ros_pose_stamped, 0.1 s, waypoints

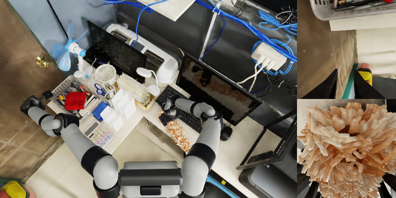R 361 -124 37, -15 1 -99, 52 -85 -9, 80. L 413 640 178, 21 18 -96, -71 -65 -28, 24. Camera -28 -6 1270, 41 1 -91, -1 -100 -2
right_pose: {position: {x: 0.3606, y: -0.1243, z: 0.0370}, orientation: {x: -0.960, y: -0.271, z: 0.071, w: 0.025}}
right_gripper: {position: 0.0804}
left_pose: {position: {x: 0.4127, y: 0.6404, z: 0.1775}, orientation: {x: -0.906, y: 0.399, z: -0.060, w: 0.128}}
left_gripper: {position: 0.0241}

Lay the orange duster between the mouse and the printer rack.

right_pose: {position: {x: 0.3584, y: -0.1217, z: 0.0218}, orientation: {x: -0.957, y: -0.278, z: 0.071, w: 0.031}}
right_gripper: {position: 0.0402}
left_pose: {position: {x: 0.4124, y: 0.6399, z: 0.1767}, orientation: {x: -0.906, y: 0.400, z: -0.059, w: 0.129}}
left_gripper: {position: 0.0245}
